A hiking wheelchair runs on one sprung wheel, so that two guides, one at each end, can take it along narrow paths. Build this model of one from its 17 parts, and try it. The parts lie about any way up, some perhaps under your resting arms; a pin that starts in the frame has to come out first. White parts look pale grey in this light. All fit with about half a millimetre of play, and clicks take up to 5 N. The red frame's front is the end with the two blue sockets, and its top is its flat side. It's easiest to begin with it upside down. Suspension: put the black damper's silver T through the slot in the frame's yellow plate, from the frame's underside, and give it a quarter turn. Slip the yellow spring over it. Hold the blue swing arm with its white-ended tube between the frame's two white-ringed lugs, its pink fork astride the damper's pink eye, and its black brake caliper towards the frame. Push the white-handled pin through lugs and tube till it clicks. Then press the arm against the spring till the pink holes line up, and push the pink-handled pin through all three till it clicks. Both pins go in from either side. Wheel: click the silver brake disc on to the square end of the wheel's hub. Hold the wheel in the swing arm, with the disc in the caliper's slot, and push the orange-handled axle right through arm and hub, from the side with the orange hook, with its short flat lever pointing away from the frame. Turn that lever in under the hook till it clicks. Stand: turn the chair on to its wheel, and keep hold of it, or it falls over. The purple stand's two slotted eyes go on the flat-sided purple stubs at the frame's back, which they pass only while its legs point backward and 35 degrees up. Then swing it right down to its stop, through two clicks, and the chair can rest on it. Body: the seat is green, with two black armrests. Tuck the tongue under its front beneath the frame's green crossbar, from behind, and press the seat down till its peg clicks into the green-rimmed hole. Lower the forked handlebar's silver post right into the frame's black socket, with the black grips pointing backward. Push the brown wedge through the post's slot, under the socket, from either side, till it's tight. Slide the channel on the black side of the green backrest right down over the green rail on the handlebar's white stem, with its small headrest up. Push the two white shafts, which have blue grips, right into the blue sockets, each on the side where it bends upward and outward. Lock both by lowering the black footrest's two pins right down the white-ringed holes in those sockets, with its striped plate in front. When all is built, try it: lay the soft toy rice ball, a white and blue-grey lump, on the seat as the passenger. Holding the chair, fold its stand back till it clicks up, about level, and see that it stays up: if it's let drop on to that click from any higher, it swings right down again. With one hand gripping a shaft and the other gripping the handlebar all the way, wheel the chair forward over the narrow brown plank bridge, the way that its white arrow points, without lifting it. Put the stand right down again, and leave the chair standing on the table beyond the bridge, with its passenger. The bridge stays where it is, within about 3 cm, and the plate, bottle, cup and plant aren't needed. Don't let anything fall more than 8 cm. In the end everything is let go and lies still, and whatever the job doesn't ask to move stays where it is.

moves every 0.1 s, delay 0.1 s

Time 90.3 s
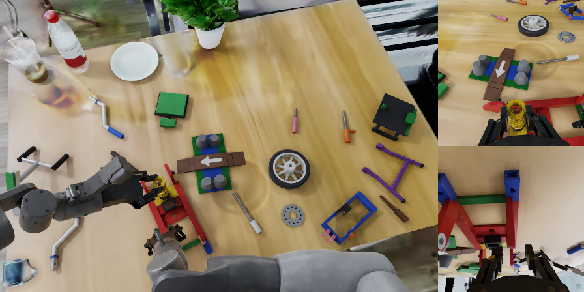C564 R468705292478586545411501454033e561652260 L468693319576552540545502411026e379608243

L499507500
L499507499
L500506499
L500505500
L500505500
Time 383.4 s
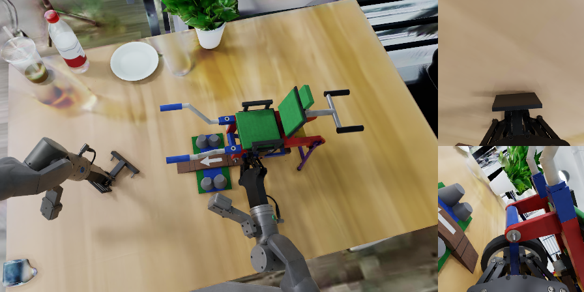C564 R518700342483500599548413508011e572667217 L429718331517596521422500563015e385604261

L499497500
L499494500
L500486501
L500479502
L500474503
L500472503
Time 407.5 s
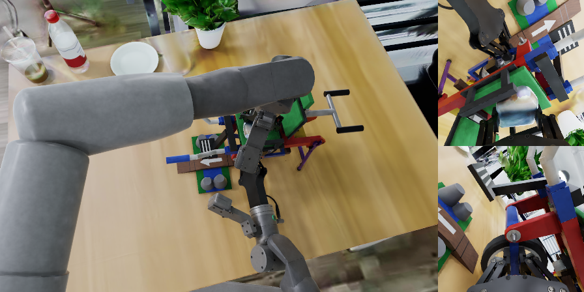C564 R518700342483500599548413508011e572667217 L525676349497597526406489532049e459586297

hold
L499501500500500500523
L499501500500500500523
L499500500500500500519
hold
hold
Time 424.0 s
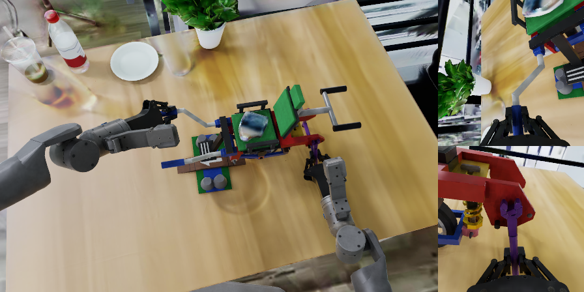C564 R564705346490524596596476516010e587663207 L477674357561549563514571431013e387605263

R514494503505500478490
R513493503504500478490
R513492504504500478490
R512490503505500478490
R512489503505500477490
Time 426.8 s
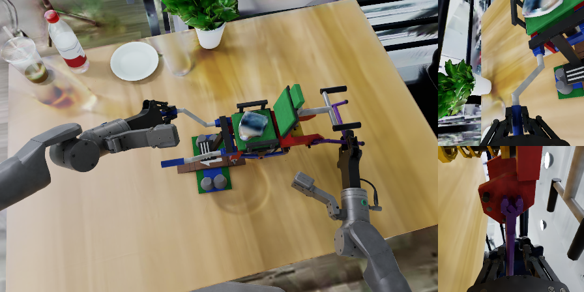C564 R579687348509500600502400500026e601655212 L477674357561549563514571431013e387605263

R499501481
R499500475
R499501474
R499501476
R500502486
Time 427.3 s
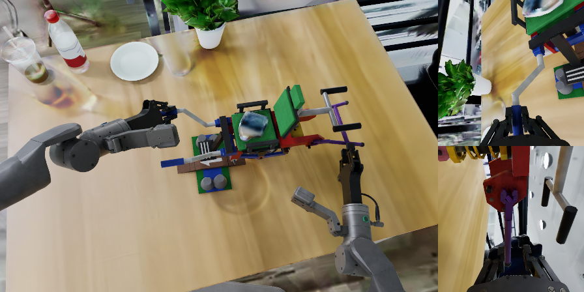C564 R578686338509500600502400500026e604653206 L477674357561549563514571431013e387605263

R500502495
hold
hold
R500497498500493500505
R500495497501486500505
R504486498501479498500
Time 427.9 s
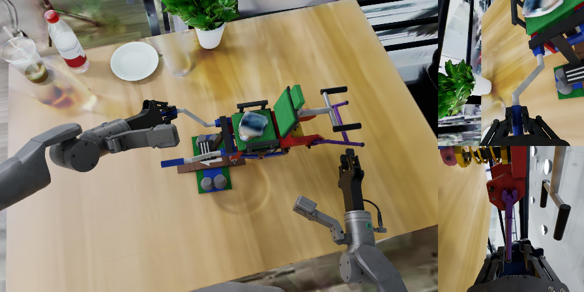C564 R577686335501500600503400500029e607650204 L477674357561549563514571431013e387605263

R505481498500473498500
R509472501501471498500
R510470503501471498500
R510471505502472497500
R509474506502473497500
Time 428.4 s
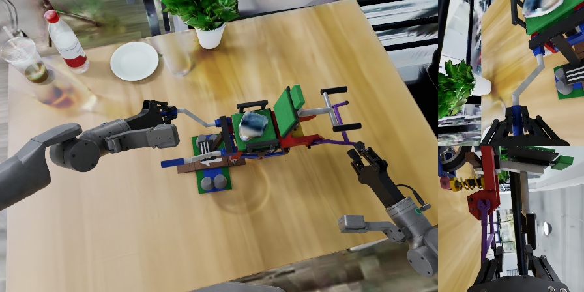C564 R577676334455499589503400501031e621634207 L477674357561549563514571431013e387605263

R507482506501477498500
R505488508501480499500
R501495507501485500500
R501497508501490500500
R499500504500495500500
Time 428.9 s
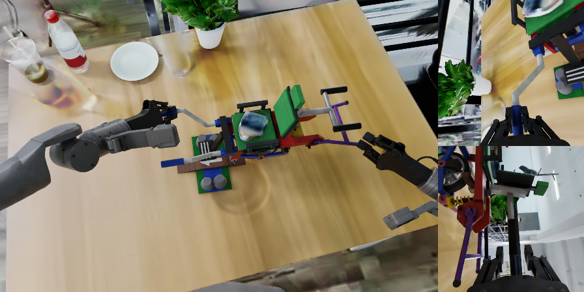C564 R579668335421500561500400500031e621634223 L477674357561549563514571431013e387605263

R500499504
hold
hold
R499502500
R499502500
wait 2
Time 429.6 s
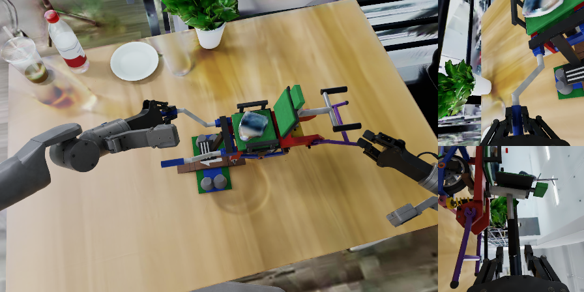C564 R579668336420499560500400499031e620634227 L477674357561549563514571431013e387605263

hold
R492500505
R485500510
R484498510
R487498508
R489498507
R491498506
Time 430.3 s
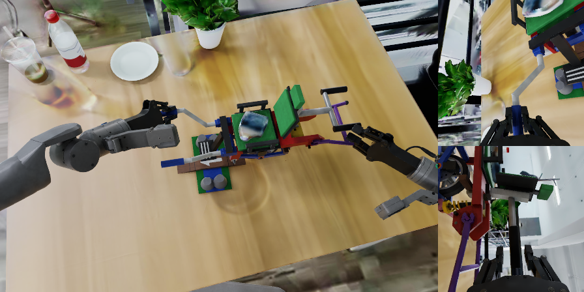C564 R574668340420500560500400500031e619636229 L477674357561549563514571431013e387605263

R492498504e501497506
R494499504e501496506
R495499503
R496498504
R496499503
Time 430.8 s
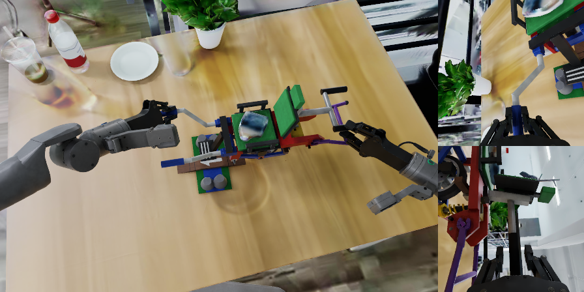C564 R570668342420500559500400500031e618636231 L477674357561549563514571431013e387605263

R496499503
R497499502501500501469
R499500501501500501469
R500500500500500500482
R500500501500500500487
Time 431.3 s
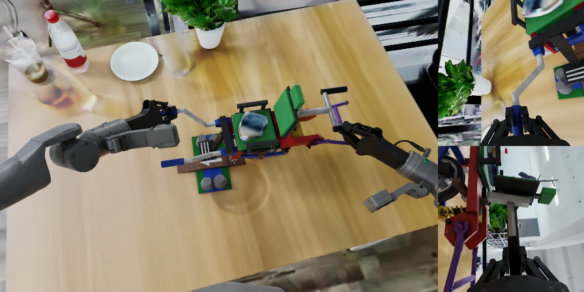C564 R568668343419499559501400499014e617637232 L477674357561549563514571431013e387605263

R501500500500500500487
R501500500500500500486
hold
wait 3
R495499500 L494501498
R489498499500500499490 L488501496500499499490
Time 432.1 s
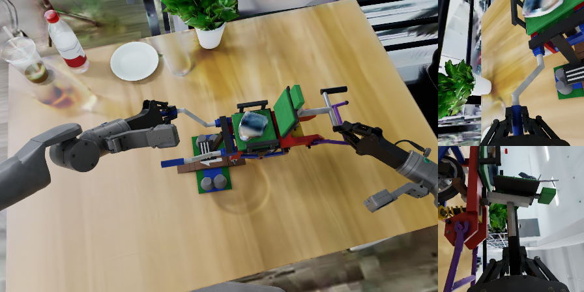C564 R568668343419499559501400499014e617637232 L477674357561548563514571431013e386605263

R483498498 L482501494
R480499497500499499490 L479500493500498500490
R478497496 L477498493
R477496495 L476497494
R477495493 L476495496
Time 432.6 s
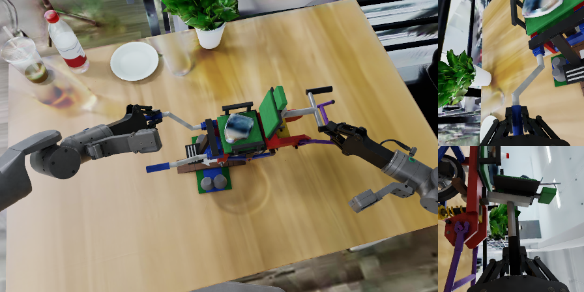C564 R558667342419500558500400500014e617637230 L467674354560548564516571431013e383604256

R477495493 L476495497
R477495492500501501490 L477495498500501500490
R476495491 L477495499500502500490
R476496490500501500490 L477496501500502500490
R477497490500502500490 L477498501501502500490
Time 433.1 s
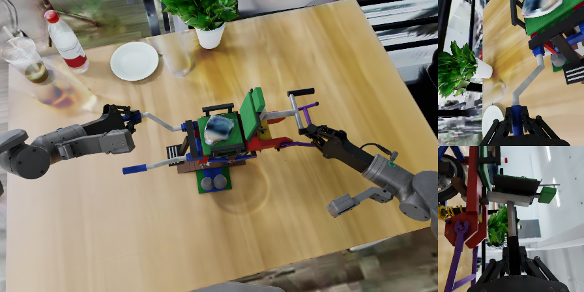C564 R547665340420500560500400500014e617638227 L456672353562548562514571431013e380602249

R476499491 L476499500
R476500492 L476500499
R475500494 L475500498
R474500494 L474500497
R474500494 L474500497
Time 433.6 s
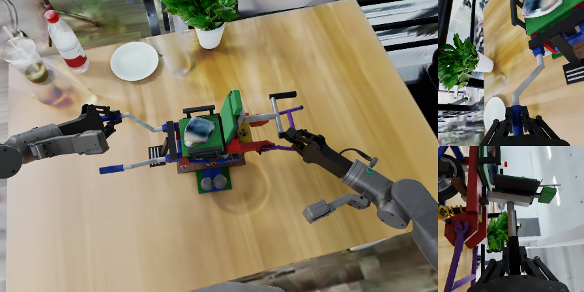C564 R535664337421500561500400499014e616641225 L444671352563548561513571431013e378601244

R474500493 L474500497
R474502494 L474502497
R474504494 L474504496
R475505494 L475505496
R476505494 L475505496
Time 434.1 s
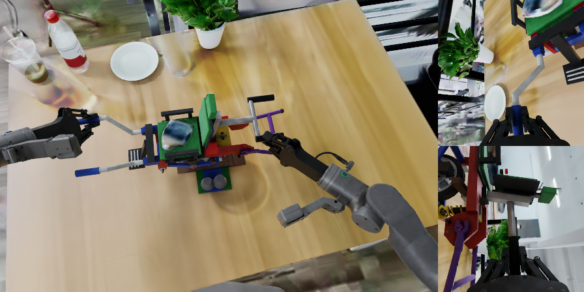C564 R524665335421500561500400499014e613644226 L433672351563548562513571431013e377600241

R476505494 L476505496
R475505494 L475506496
R475504494 L475505496
R475503494 L475503496
R475501494 L475502496
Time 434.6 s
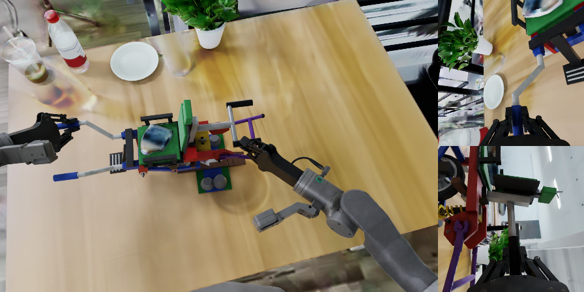C564 R512667333421500561500400499014e608649227 L421674349563548562513572431013e377600239

R475500494 L475501496
R475500494 L475501496
R475499494 L474500496
R475499494e485511499 L474500496
R475499494e484511499 L475501496
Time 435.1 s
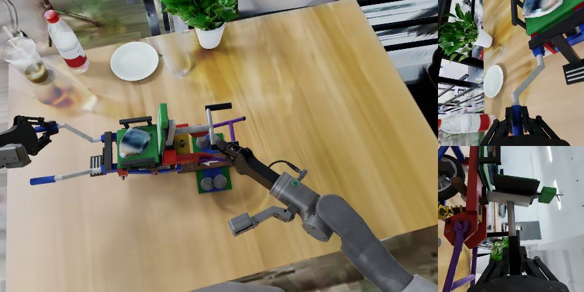C564 R499668331421500561500400499014e601654229 L408674347563548561513571431013e377600239

R475500494 L475501496
R475500494 L475501497
R477500494 L477501497
R480500495 L480501497
R484500496 L484501498
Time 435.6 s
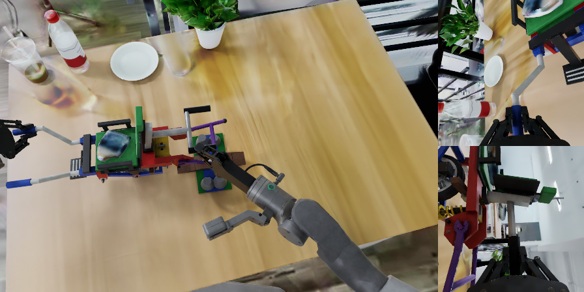C564 R487668329421500561500400499014e594658230 L396674345563548562513571431013e377600240

R487500497 L487501499
R489500497 L489501499
R491500498 L491501499
R492499498 L492501499
R493499498 L493501500
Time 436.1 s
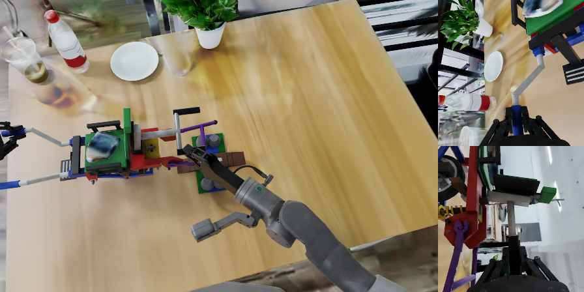C564 R481668329421500561500400499014e590659231 L390674345563548562513571431013e378601241

R493500498 L493501500
R493500498 L493501499
R494500498 L494501499
R496500498 L496501500
R498500499 L498501501
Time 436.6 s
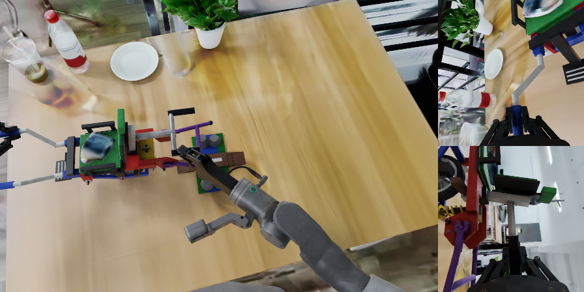C564 R479668328421500561500400499014e589660232 L388674344563548562513572431013e378601242

hold
hold
hold
R497499499 L497500500
R494499498 L494500499
R493500498 L493500499
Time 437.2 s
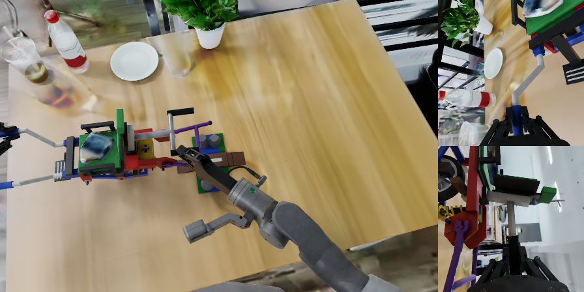C564 R478668328421500561500400500014e588660232 L387674344563548562513571431013e378601243

R493500498 L494500499
R494500498 L494500500
R496500498 L496500500
R498500499
hold
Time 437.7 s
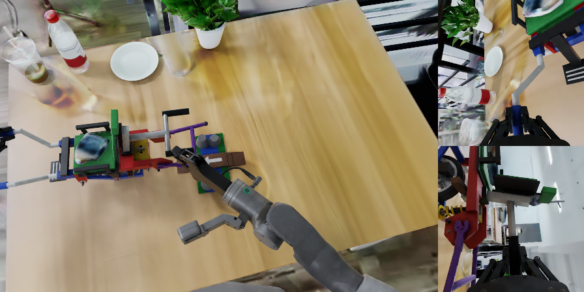C564 R476668328421500561500400499014e587661232 L384674344563548562513571431013e378602244

hold
R499500499500500500518
R500500499500500500518
R500499500500500500515
hold
hold
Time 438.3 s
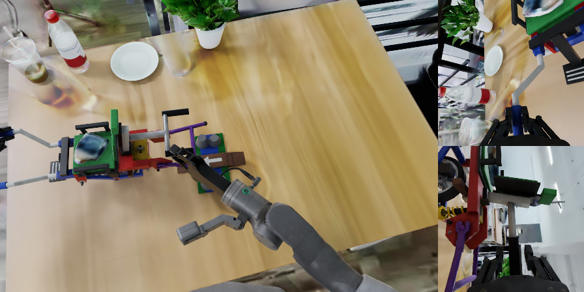C564 R475668327421500561500400500031e587661232 L384674344562548562513571431013e378602244

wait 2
R505499498
R509500495
R517502490
R522501486
R522501486
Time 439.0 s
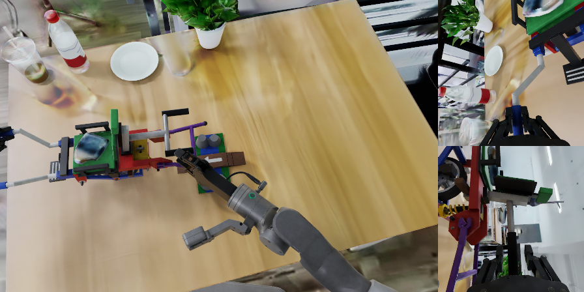C564 R479667324421500561500400500031e590660229 L384674344562548562513571431013e378602244

R520501487
R512501493
R505501498
hold
hold
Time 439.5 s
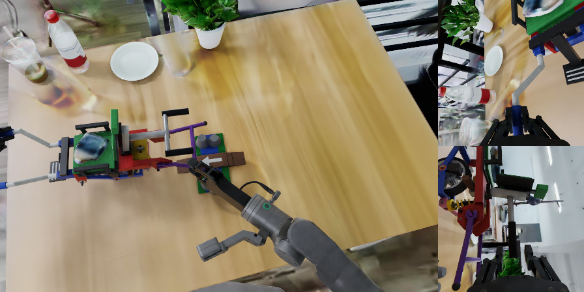C564 R485668320421500561500400500031e596658225 L384674344562548562513571431013e378602244

hold
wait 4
R505500497502500493500
R509501494503500487500
R511500494504500479500
R510501494505500473500
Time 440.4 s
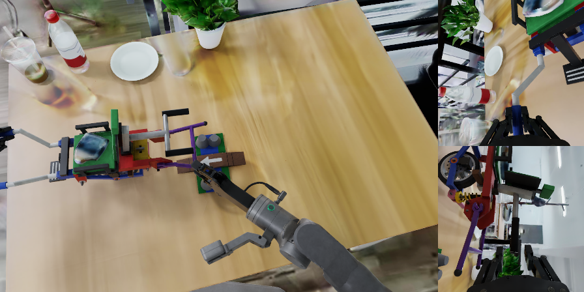C564 R488669318422510561485401498031e599656225 L384674344562548562513571431013e378602244

R506497497506499472500
R503499499506499472500
R499499503506499472500
R495500504506499472500
R492500506506499474500
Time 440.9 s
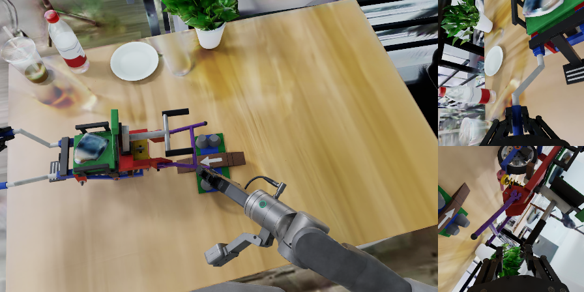C564 R492672318438546563436424492031e601651235 L384674344562548562513571431013e378602244

R491502507505498476500
R492505508505499478500
R492506509505499479500
R492509509504499479500
R493509511504499479500
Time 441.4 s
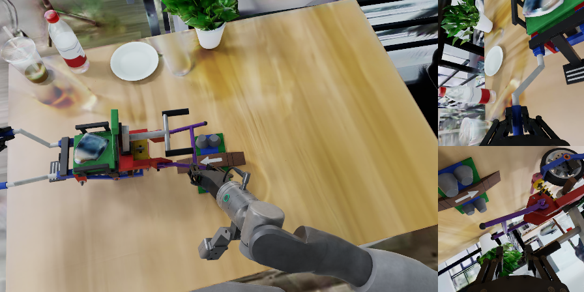C564 R490675322462564566410459487031e589650252 L384674344562548562513571431013e378602244

R493509511504499480500
R493508511504500482500
R495508509502500487500
R496507507502499491500
R499504505501500495500
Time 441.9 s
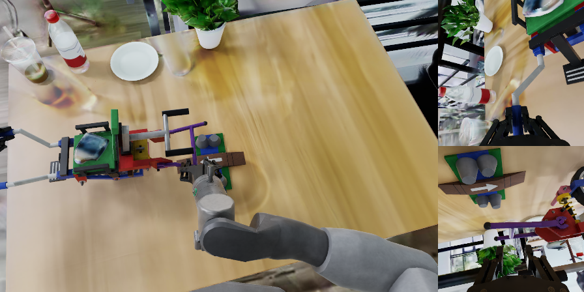C564 R488680327482570569402489485031e576648262 L384674344562548562513571431013e378602244

R499501502
R499500501
hold
hold
hold
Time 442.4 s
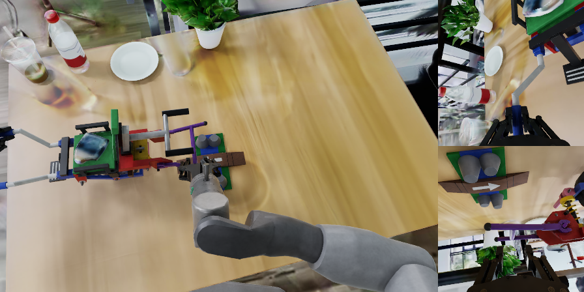C564 R488681328484570569401492485031e574647264 L384674344562548562513571431013e378602244

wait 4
R498507506
R497512511
R498512511
R498510510
R498508508500501500500
R498506507
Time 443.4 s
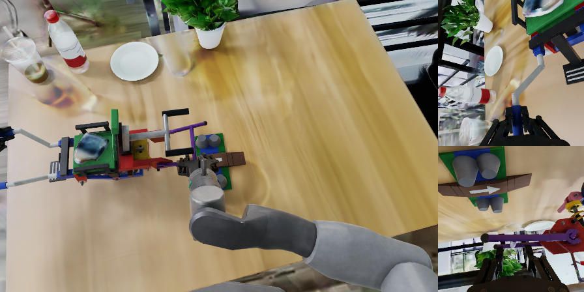C564 R487686332484570569401492486031e573647264 L384674344562548562513571431013e378602244

R497505505
R498505505
R498505504e499495505
R499503504e500495505
R500502504
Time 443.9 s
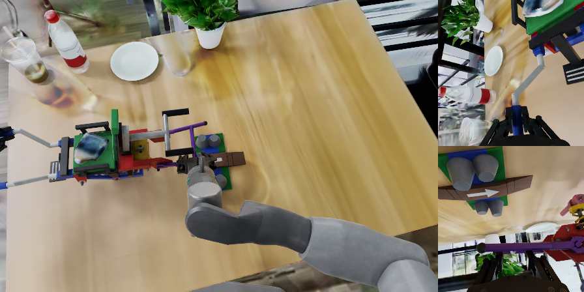C564 R486689335485570569401492487031e571646265 L384674344562548562513571431013e378602244

R499503503
R499502502499500500469
R499500501499500500469
R500499501500500500482
R500499501500500500490
